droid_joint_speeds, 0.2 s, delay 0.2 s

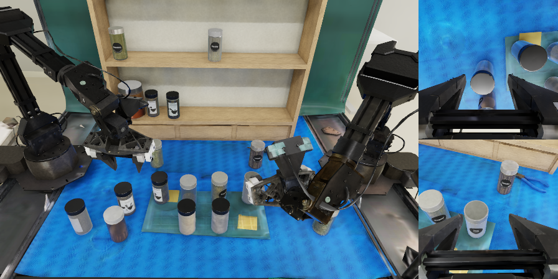R joints 49 24 13 -47 99 133, -132 -148 134, 88 20 -44, 27 -96 9, 62. L joints -30 -7 30 11 73 -117, -109 203 137, 20 -1 -98, -11 -99 -2, 53. Camera -621 5 603, 81 -1 -59, 0 -100 2

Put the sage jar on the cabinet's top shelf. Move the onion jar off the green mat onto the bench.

[0.05, 0.18, -0.13, -0.12, 0.18, 0.12, 0.00, 0.04, -0.05, 0.04, -0.21, -0.11, 0.11, 0.13]
